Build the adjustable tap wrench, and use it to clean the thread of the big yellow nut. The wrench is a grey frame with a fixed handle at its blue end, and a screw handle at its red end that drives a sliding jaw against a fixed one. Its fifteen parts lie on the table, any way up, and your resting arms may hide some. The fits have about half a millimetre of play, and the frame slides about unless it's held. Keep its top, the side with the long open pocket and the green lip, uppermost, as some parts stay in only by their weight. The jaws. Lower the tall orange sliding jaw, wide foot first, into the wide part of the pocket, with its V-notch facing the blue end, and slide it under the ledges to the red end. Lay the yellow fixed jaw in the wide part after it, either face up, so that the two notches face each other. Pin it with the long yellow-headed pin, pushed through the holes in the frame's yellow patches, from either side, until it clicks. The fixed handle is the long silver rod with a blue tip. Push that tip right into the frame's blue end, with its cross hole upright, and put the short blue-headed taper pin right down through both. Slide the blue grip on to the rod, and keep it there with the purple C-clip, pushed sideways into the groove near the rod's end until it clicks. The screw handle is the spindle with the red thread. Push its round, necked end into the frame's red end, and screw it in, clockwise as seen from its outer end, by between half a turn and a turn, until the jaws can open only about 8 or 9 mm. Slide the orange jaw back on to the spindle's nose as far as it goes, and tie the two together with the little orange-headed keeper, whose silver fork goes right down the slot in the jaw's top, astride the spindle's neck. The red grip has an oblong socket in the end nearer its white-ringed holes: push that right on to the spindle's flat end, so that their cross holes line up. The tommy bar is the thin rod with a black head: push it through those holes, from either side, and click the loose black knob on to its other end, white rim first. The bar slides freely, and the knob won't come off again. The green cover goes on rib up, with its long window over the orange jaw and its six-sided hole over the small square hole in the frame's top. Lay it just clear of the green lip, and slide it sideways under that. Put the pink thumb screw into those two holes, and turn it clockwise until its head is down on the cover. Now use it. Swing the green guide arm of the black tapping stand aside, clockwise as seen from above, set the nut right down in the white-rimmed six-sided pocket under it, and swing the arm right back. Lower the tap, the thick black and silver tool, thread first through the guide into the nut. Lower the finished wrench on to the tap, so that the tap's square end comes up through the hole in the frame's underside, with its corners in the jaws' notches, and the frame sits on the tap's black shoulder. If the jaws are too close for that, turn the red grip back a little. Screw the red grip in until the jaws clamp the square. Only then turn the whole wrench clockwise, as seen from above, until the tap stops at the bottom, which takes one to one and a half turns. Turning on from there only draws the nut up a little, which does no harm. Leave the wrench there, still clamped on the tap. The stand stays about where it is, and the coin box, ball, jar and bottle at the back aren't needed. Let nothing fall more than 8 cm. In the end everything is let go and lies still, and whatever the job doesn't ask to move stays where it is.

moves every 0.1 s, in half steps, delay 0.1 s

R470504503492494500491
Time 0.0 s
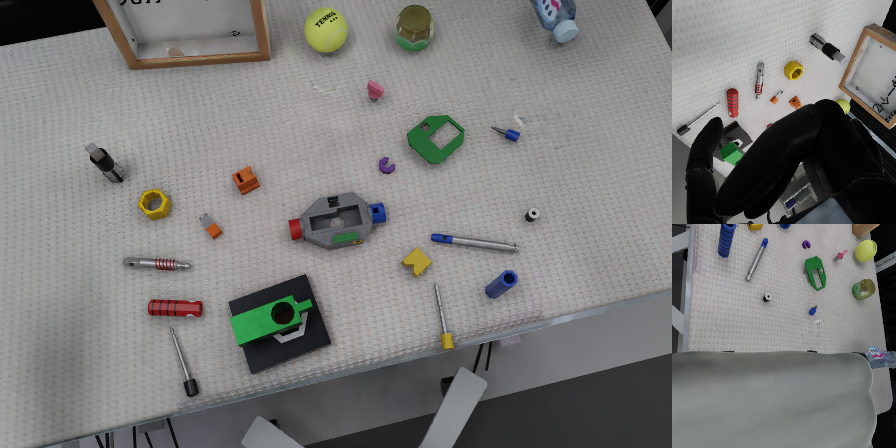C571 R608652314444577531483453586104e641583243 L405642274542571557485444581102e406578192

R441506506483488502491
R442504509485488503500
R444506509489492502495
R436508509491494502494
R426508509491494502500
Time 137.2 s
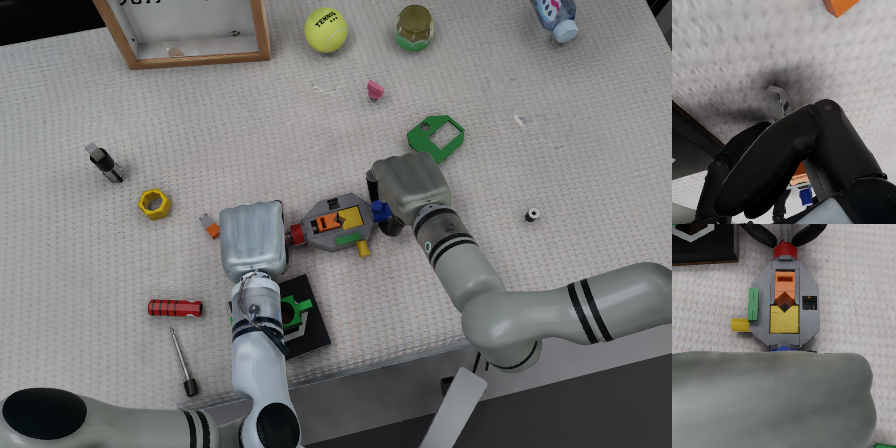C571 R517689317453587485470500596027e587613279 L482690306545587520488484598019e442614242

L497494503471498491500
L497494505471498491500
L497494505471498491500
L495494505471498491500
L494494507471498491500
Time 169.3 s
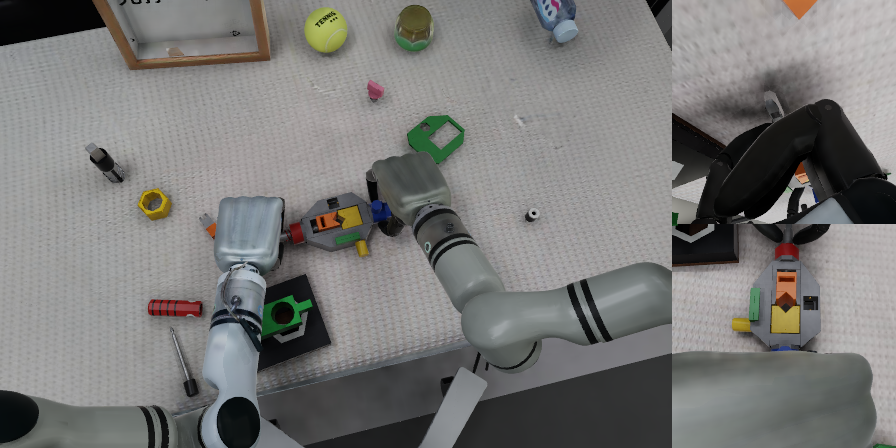C571 R517689317453587485470500596028e587613279 L482690307545588517504479598014e436611240

hold
hold
hold
L500502498500502500514
L500500498500502500509
hold
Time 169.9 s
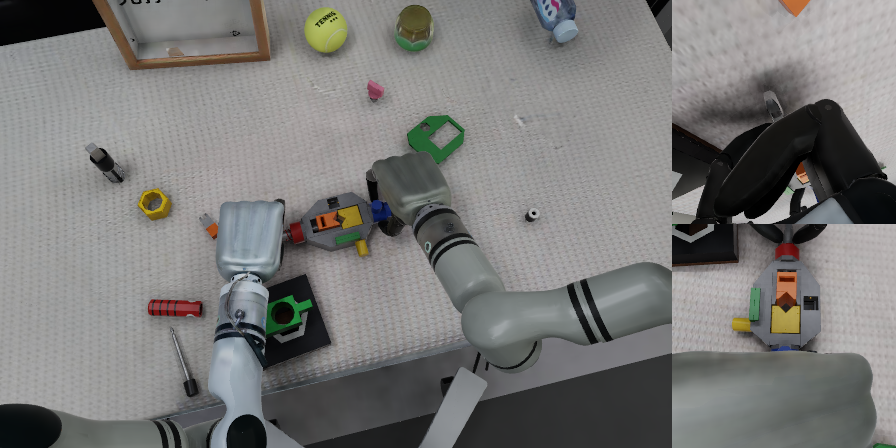C571 R517689317453587485471500596028e587613279 L482690307544587522505473596014e438615238

hold
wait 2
L500500500500500500511
L500498498500500500511
L498496500486496497507
L495496503475492492500
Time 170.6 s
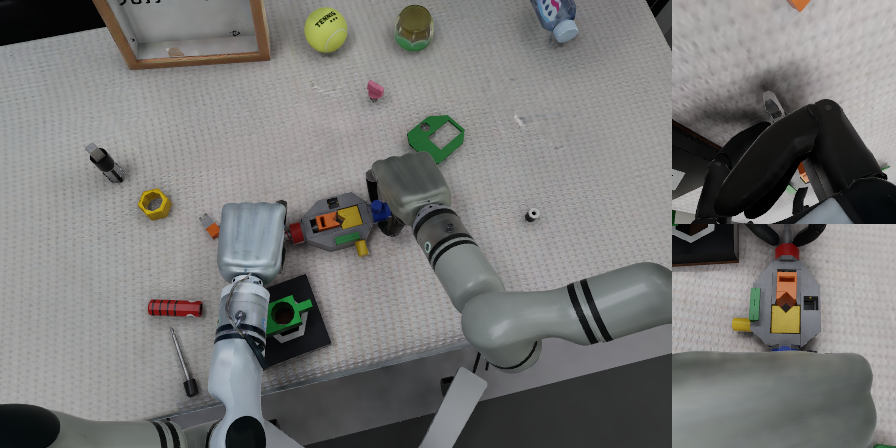C571 R517689317453587485470500595028e587613279 L482690306544588520505476597020e438614239

L497494505470490489500
L494494507470490489500
L496492507470490489500
L494492507469490490500
L496492507469490492500
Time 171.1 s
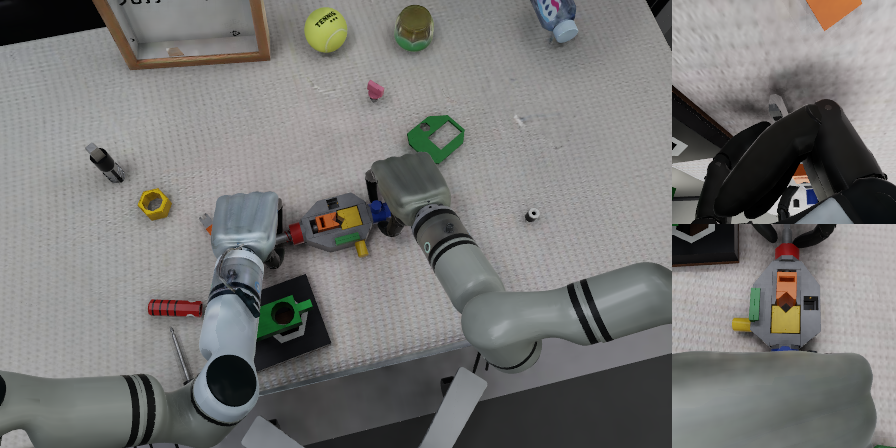C571 R517689317453587485470500595028e587613279 L482690306551586498496504600021e434603245

L496494509471490493500
L498492510471490491500
L496492509469490492500
L500494510483494496488
L502496509499496498488
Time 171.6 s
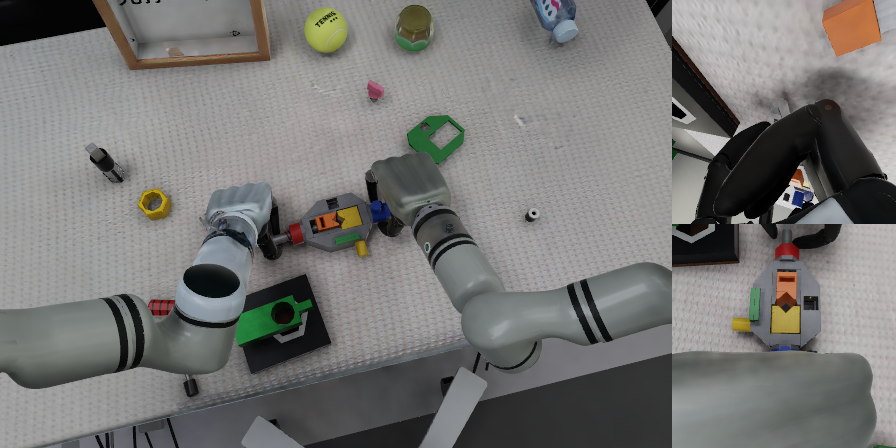C571 R517689317453587485470500595028e587613279 L481690306557579479491532594021e436590253

L500502502502498500483
L500500502500500500487
L500498502500500500491
L500498502500500500491
L500498502500498500491
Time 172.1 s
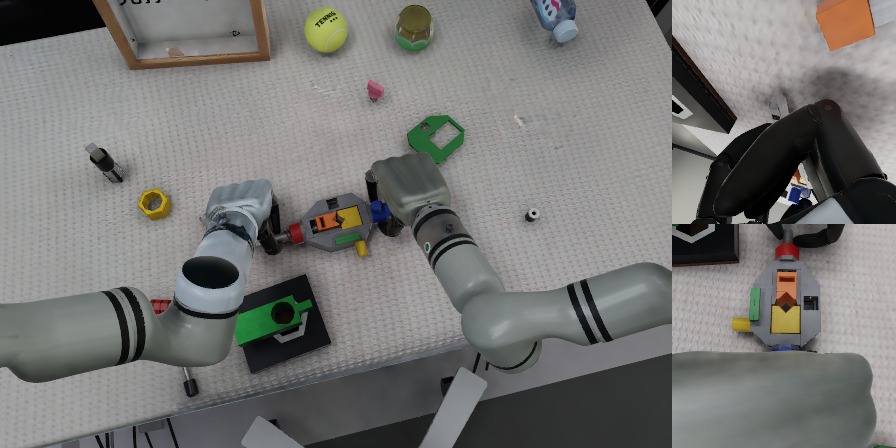C571 R517689317453587485470500595028e587613279 L481690306558579479490532594013e436590253

L500500502514498503491
L501500502527500509491
L501500502532502512491
L501500502533500510491
L500500500531500510491
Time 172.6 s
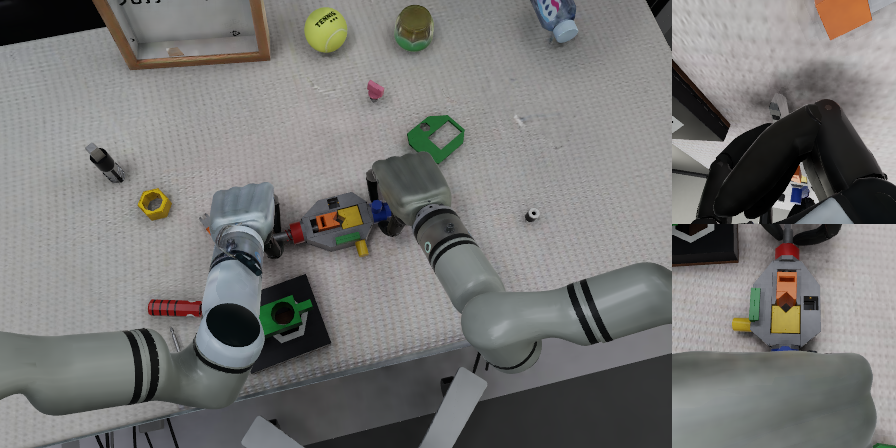C571 R517689317453587485471500596028e587613279 L481690307554584494488514598013e437598250

L500500500531500510491
L500500500531500510491
L500500500531500510491
L500500500533500510491
L500500500532500512491
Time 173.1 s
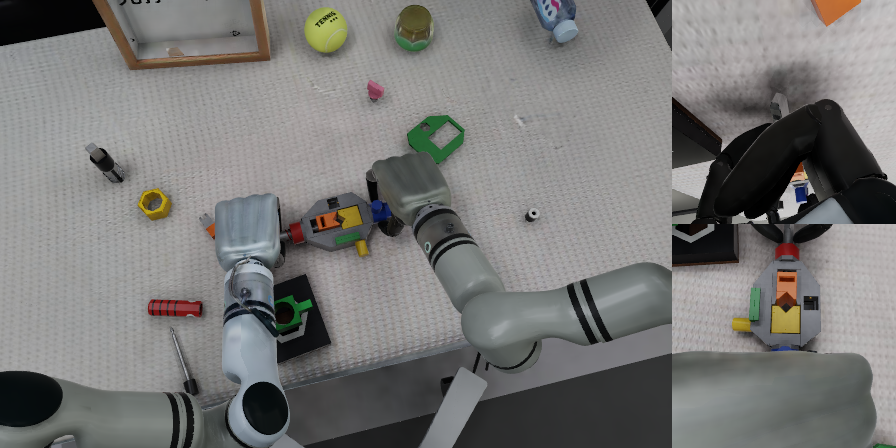C571 R517689317453587485471500596028e587613279 L482690307547586519488485598013e441611244

L500502500519500507491
hold
hold
hold
hold
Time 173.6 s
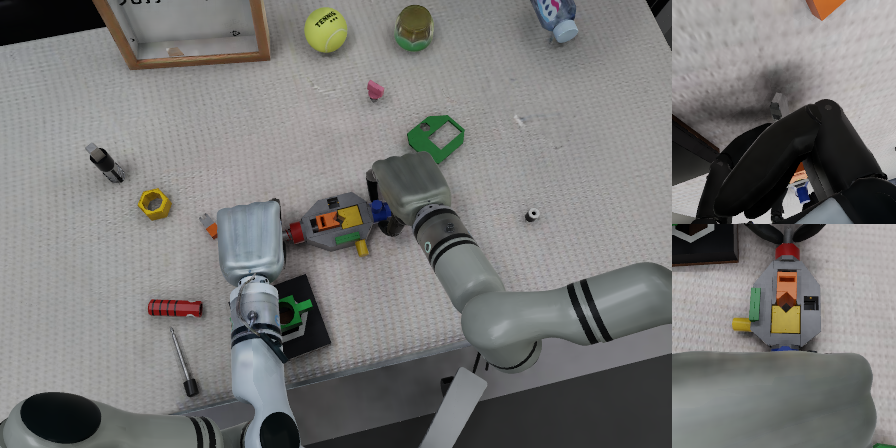C571 R517689317453587485471500596028e587613279 L482690307544585529489474596013e445617240

L498500500500500502514
L498500500498500501508
hold
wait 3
L500498500500500500511
L498498500500500500511
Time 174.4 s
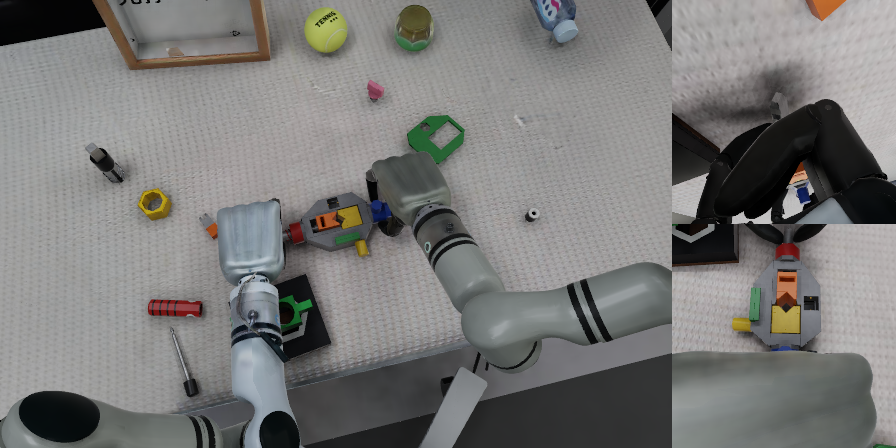C571 R517689317453587485470500595028e587613279 L482690307543586528489475596014e444616241

L500496500487500495507
L502498500473500491500
L502494507467500490500
L503494505468500488500
L505492505468500488500
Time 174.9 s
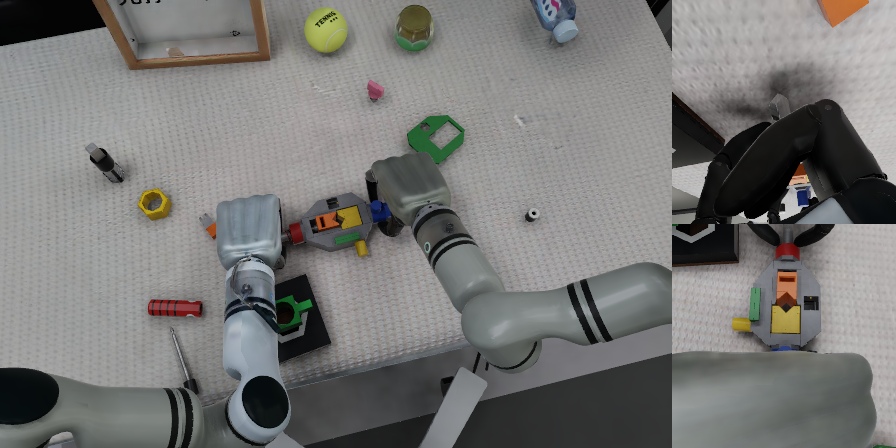C571 R517689317453587485470500595028e587613279 L482690306548587510488495599019e440608245

L503496505467500490500
L504494507468500488500
L502496507468500488500
L502496507483498494491
L503498505497498497491
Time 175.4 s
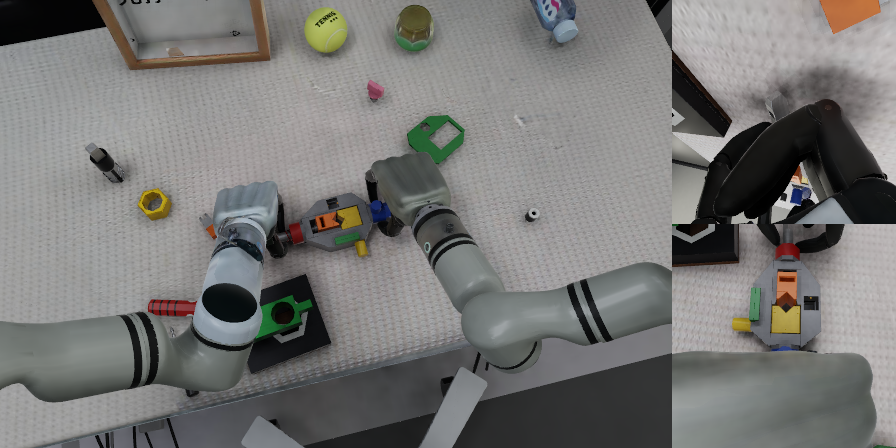C571 R517689317453587485470500595028e587613279 L483690307556582485490524596019e437595251

L502502499500500500483
L500502498500500500485
L500500498500500500490
L500500498500500500490
L500502500500500500490
L502500500514500503490
L504500501527500509490
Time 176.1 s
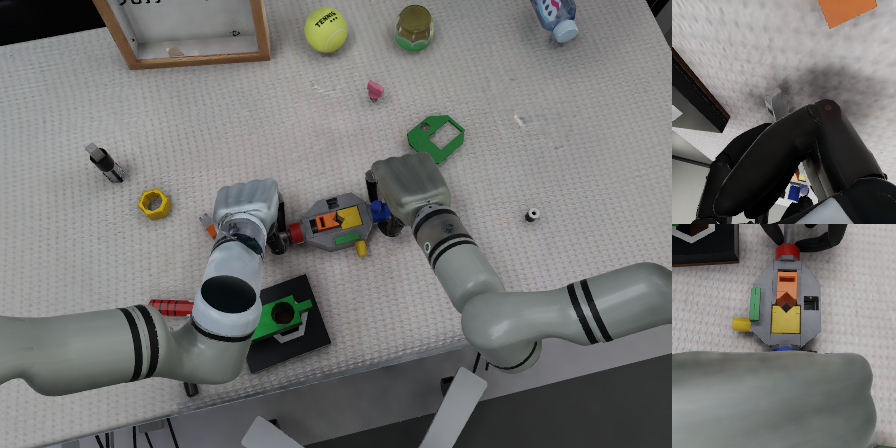C571 R517689317453587485470500595028e587613279 L483690307556582487489523597014e437595252

L502500500533500510490
L502502500534500510490
L500502500534500512490
L500500498534500512490
L500502498533500510490
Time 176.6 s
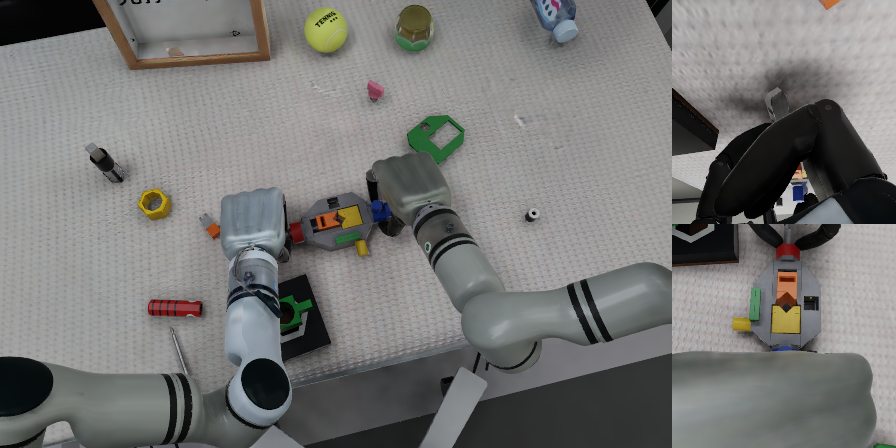C571 R517689317453587485471500596028e587613279 L484690308549586512488493599014e441608246

L500502498533500510490
L500502498519500507490
hold
hold
hold
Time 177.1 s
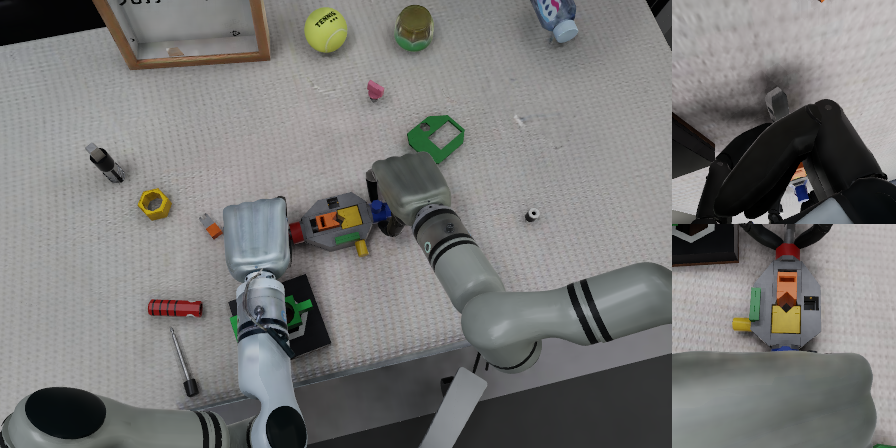C571 R517689317453587485470500596028e587613279 L484690308544585527488475596013e446617241

hold
L498502500500500500514
L498502500500500500509
hold
L500500500
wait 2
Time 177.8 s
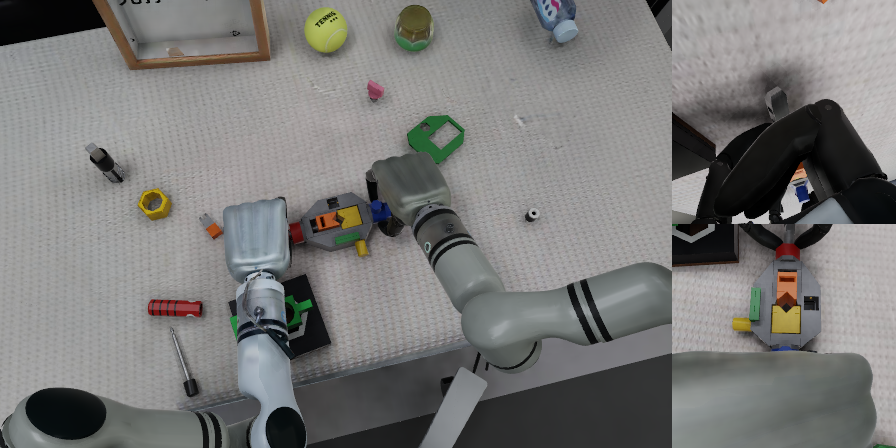C571 R517689317453587485470500595028e587613279 L484690308544585527489476596014e446617241

L500496500500500500516
L500492500500500500516
L494492501486496497509
L489494502471492491500
L489492503468492488500
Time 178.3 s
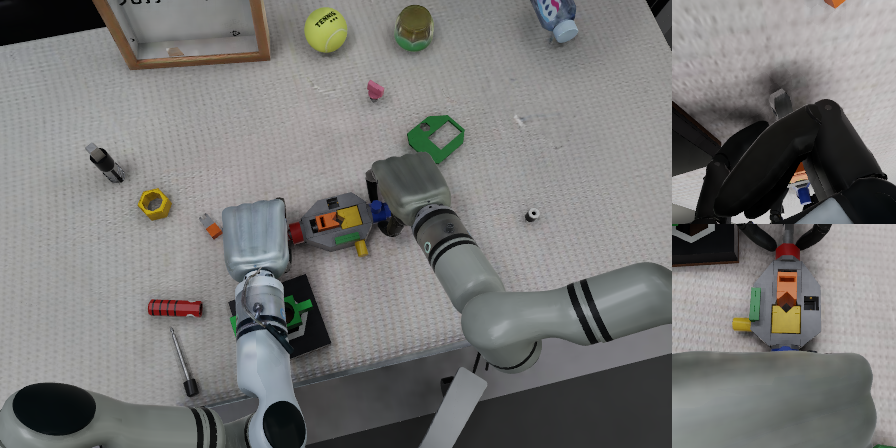C571 R517689317453587485470500595028e587613279 L483690306545587521487484598025e444614243

L489494503468492488500
L489494503468490488500
L491492504467490490500
L491492502467492490500
L493492504467492490500
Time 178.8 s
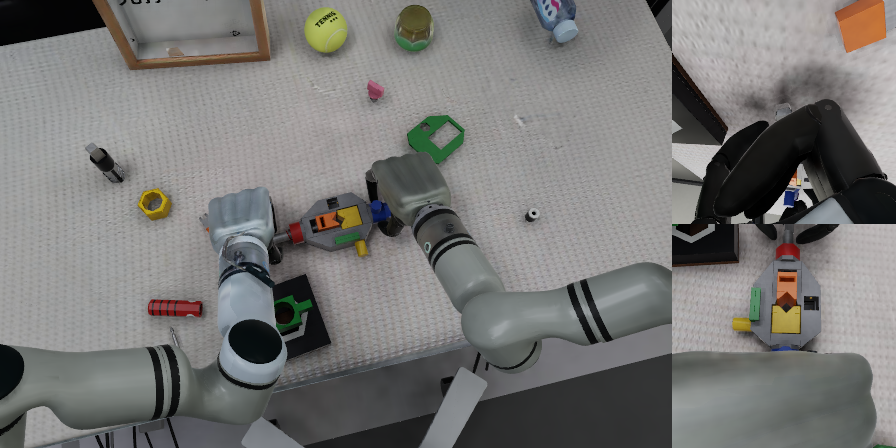C571 R517689317453587485470500595028e587613279 L480690306552585497479516596025e438602249

L490494506465490491500
L494492507466490490500
L499496506483492494483
L503500503497496497483
L505502497500500498481
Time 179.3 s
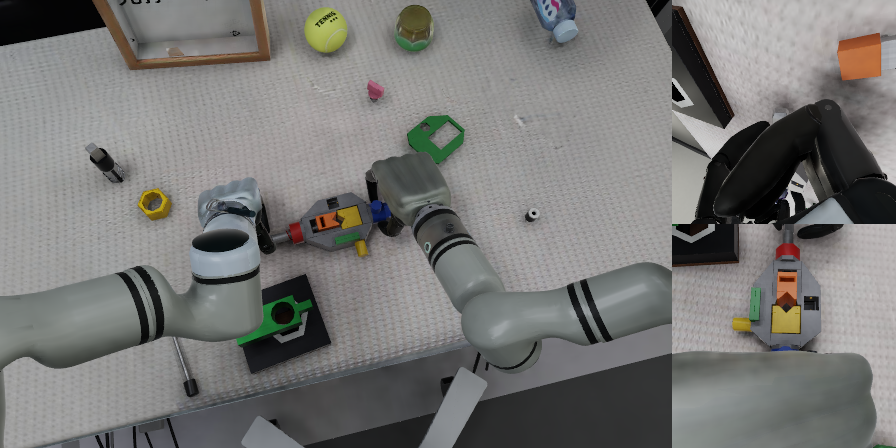C571 R517689317453587485470500595028e587613279 L478690306558579481475540588018e439592254

L502500499500500500489
L502500500500502500493
L502500500500502500493
L502500500500500500493
L502500500514500503493
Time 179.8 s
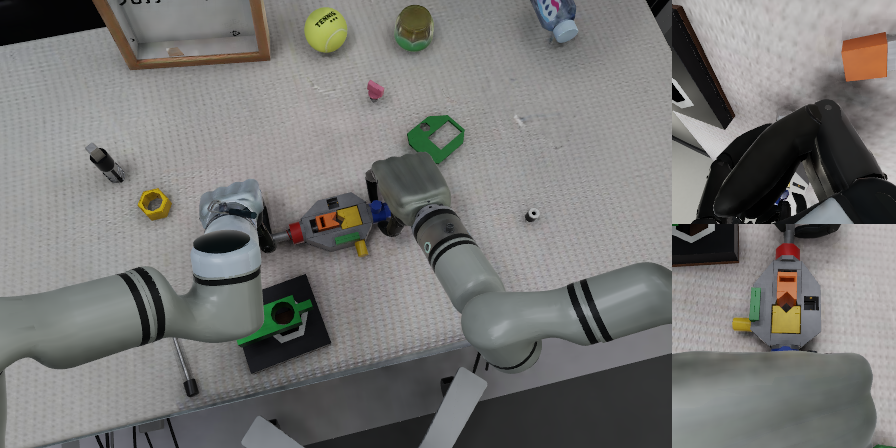C571 R517689317453587485470500595028e587613279 L478690306558579480475540588011e439593253

L504500501527500507493
L502500500530502511493
L502500500530502511493
L500500500531502510493
L500500500531502510493
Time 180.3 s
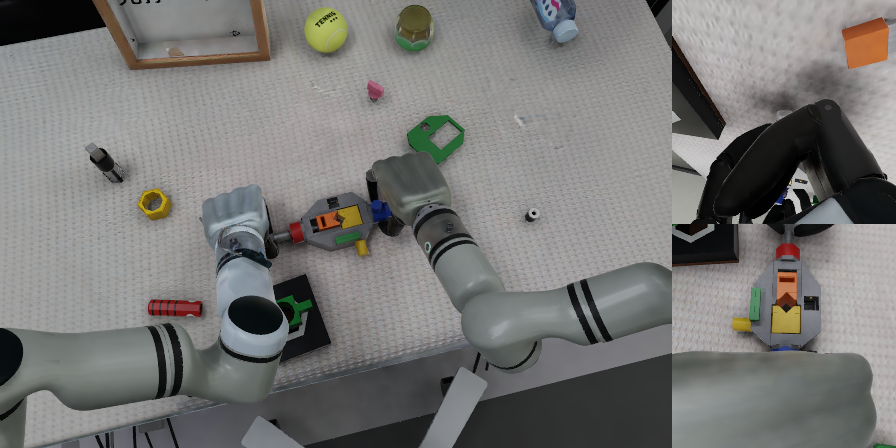C571 R517689317453587485470500596028e587613279 L479690306553585500472517595011e440601250

L500500500532502512493
L500500500532500512493
L500500500531500510493
L500500500531500510493
L500500500519500507493
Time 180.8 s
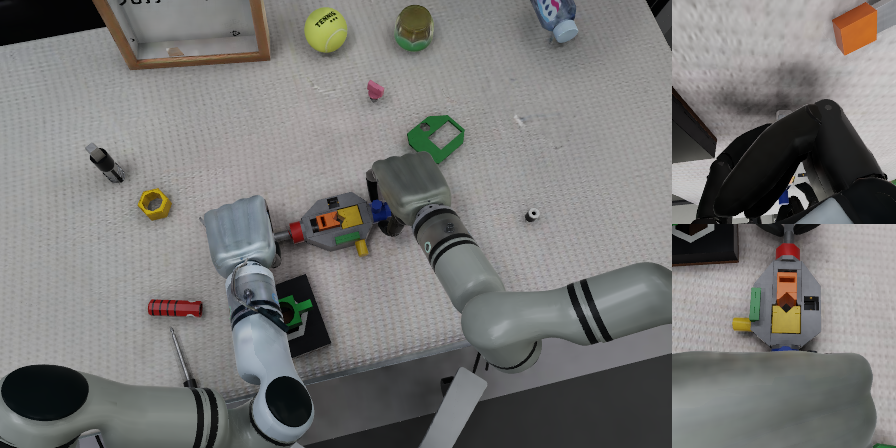C571 R517689317453587485470500596028e587613279 L479690306546585525472488595011e445612245

L500500500505500503493e512504503
Le504494507
hold
hold
hold
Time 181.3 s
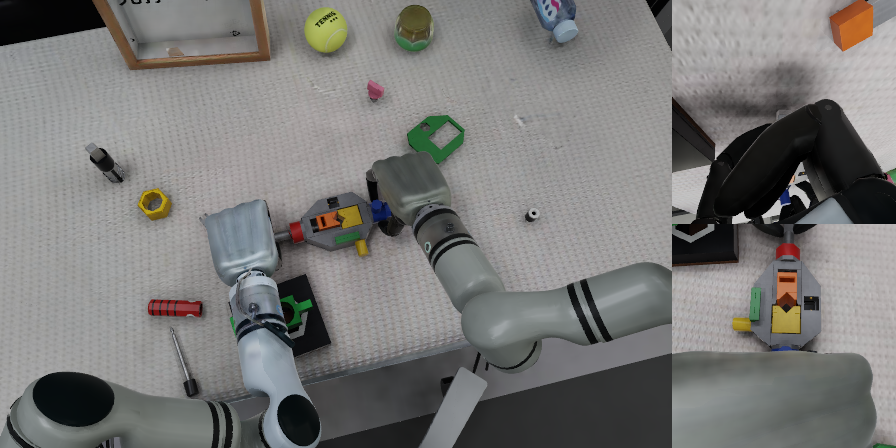C571 R517689317453587485470500596028e587613279 L479690306544585529472482594011e448615244

L500500500500500500514
L500500500500500500508
hold
hold
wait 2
L498498500500500500512
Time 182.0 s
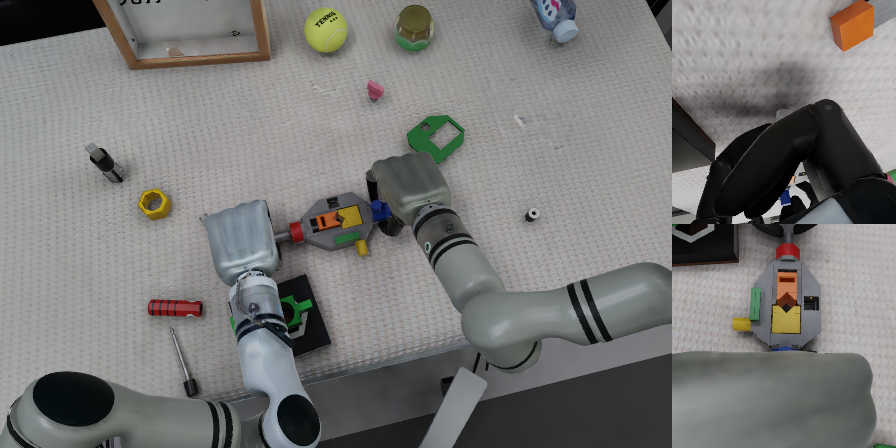C571 R517689317453587485470500596028e587613279 L479690306544585529472482594012e447614245

L498496500500500500512
L502496500488510499508
L504498501478520497500
L502494507477522494500
L502496507475522494500
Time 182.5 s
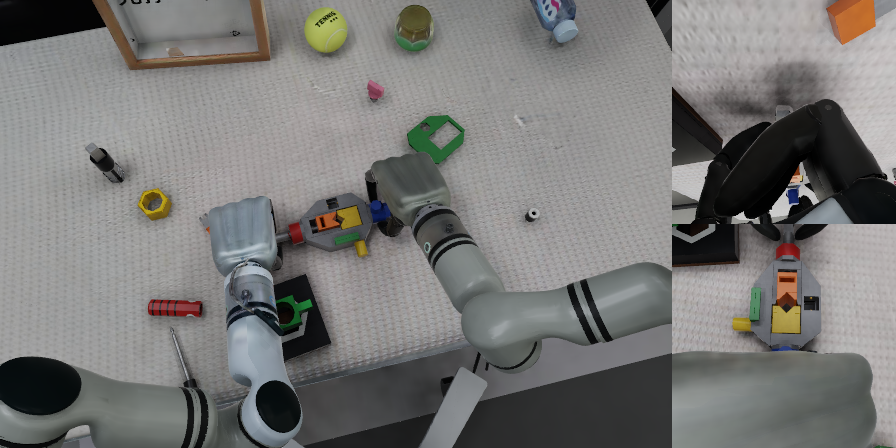C571 R517689317453587485470500595028e587613279 L480690306548586516481493598019e443608247

L504496507475522492500
L505496505478522490500
L505496503476522490500
L505496505476522490500
L502496507487512493492
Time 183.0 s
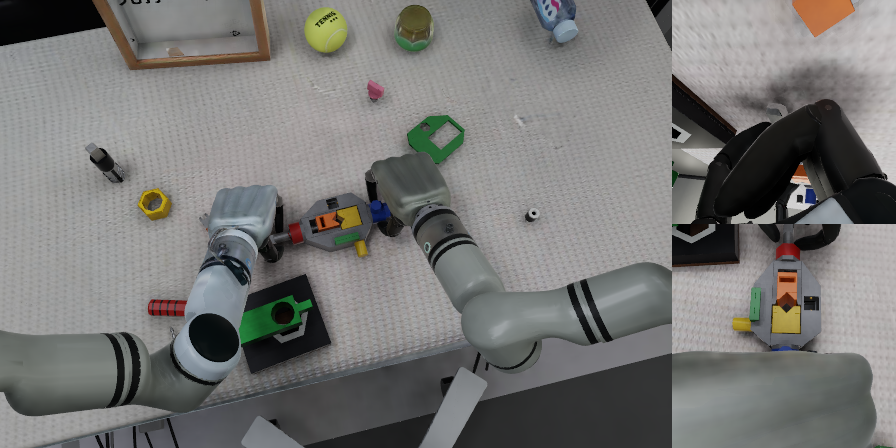C571 R517689317453587485470500595028e587613279 L482690306555582485502516599019e435593251

L501500504499504498492
L502502500500500500483
L502500499500500500484
L500500500500500500490
L500500500500500500490
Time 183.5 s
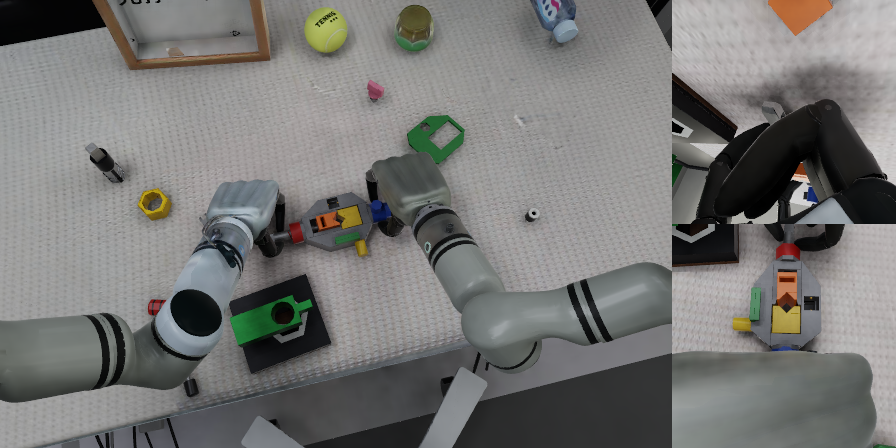C571 R517689317453587485470500596028e587613279 L482690307556581480506520598014e434590251

L500500500500500500490
L502500500514500503490
L503500503529500509490
L504500501534500510490
L502500500533500508490
L502500499533500508490
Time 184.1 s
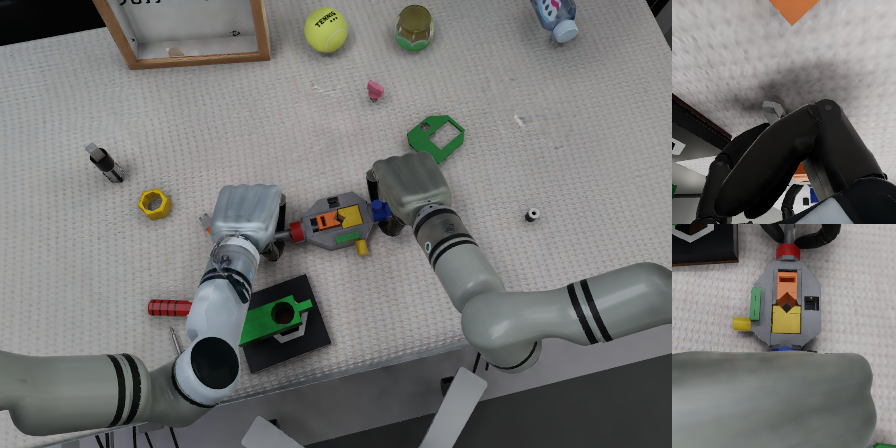C571 R517689317453587485471500596028e587613279 L482690307551586496506501600014e434599247

L502500499534498510490
L502500499533498508490
L502500499533500508490
L502500499519500507490
L502500499506500501490
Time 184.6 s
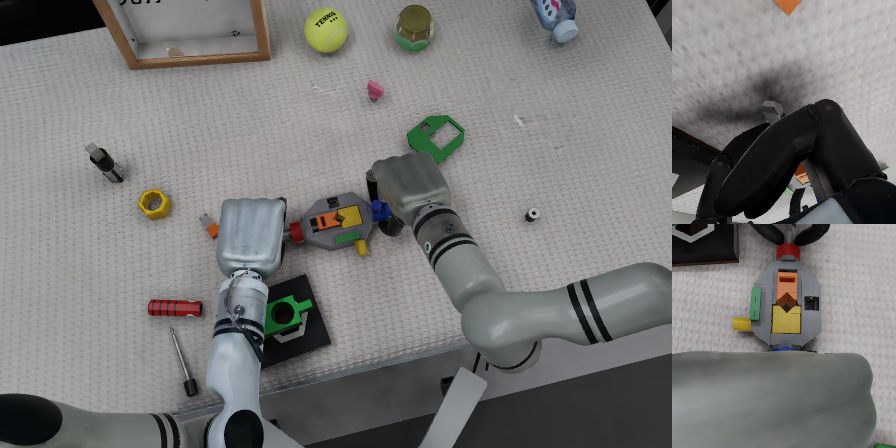C571 R517689317453587485470500596028e587613279 L482690307544587522506473596014e439614240

hold
hold
hold
hold
L502500499500500500514
L502500500500500500509
